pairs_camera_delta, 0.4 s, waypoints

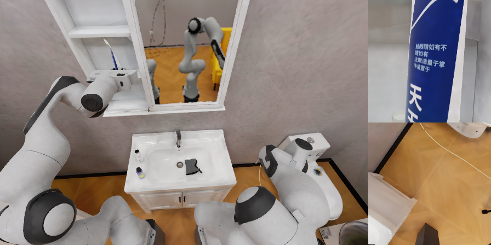R 519 277 887, 0 65 76, 63 59 -51, 78. L -314 -251 749, 1 -66 75, 100 0 -1, 32. Camera 1116, 0 -66 -76

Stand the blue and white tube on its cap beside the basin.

R: position x=+0 y=+1 z=+0 grip=-1 | L: position x=+40 y=+37 z=-19 rotation rx=-1.9 ry=+2.7 rz=+3.1 grip=-32
